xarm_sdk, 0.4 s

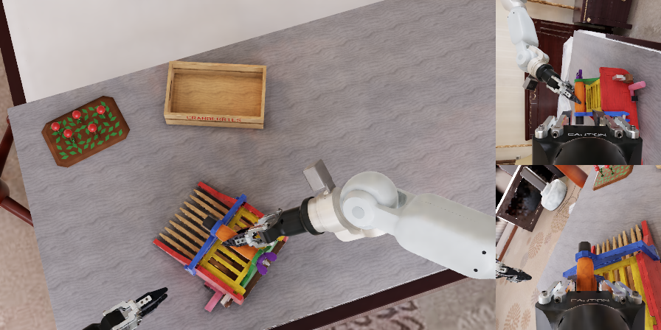R 442 -23 212, 10 82 -57, 45 -54 -71, 27. L 366 124 251, 36 -91 -22, -14 18 -97, 35. Camera 164 15 1458, 32 -8 -95, -25 -97 0
right.set_servo_cartesian([441.9, -22.5, 212.0, -128.8, -24.9, 12.0])
right.set_gripper_position(228)
left.set_servo_cartesian([365.5, 123.6, 250.6, -102.8, -3.7, -157.6])
left.set_gripper_position(298)

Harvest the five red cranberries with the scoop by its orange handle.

right.set_servo_cartesian([445.0, -20.5, 235.5, -128.2, -25.9, 11.8])
right.set_gripper_position(0)
left.set_servo_cartesian([365.6, 123.7, 250.6, -102.8, -3.8, -157.6])
left.set_gripper_position(299)
